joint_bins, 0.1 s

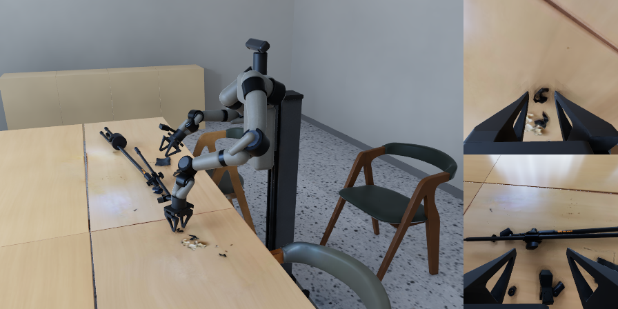R joints 43 53 34 -149 59 49 11, 412 -280 154, 73 9 -68, 13 -99 1, 89. L joints -25 45 -51 -100 -4 61 -39, 450 221 17, 7 0 -100, -87 -49 -6, 45. Torso joints 690. Base. Camera 700 1618 832, -30 -89 -34, -95 32 0

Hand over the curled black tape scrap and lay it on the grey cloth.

128 128 128 128 128 128 128 253 128 128 128 129 128 127 128 132 128 128 128 128
